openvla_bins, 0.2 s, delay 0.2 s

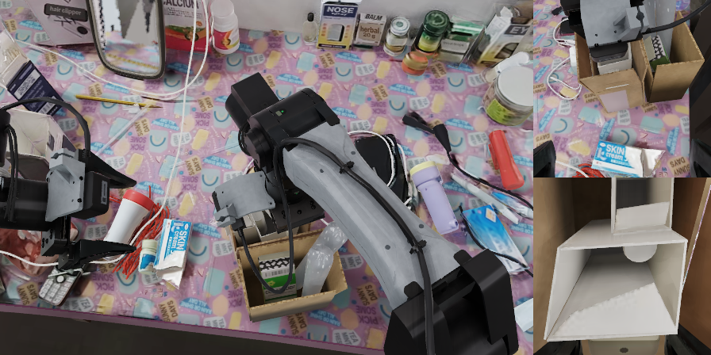R 32 42 745, 4 38 92, -33 -87 37, 53. L -177 46 638, 82 14 55, 9 93 -37, 84. Camera 811, 0 -40 -92

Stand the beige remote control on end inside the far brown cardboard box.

142 120 106 122 108 138 153 128 128 128 128 128 128 218
